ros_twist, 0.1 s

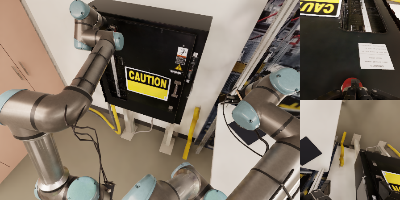R 377 -338 322, 48 1 -88, 0 100 0, 87. L 799 318 422, 77 -14 -62, 17 98 0, 0. Camera -122 9 868, 66 4 -75, 9 -100 3

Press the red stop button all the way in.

right_twist: {linear: {x: 0.000, y: 0.000, z: 0.000}, angular: {x: 0.00, y: 0.00, z: 0.00}}
right_gripper: {position: 0.087}
left_twist: {linear: {x: 0.009, y: -0.003, z: -0.004}, angular: {x: 0.00, y: 0.00, z: 0.00}}
left_gripper: {position: 0.000}
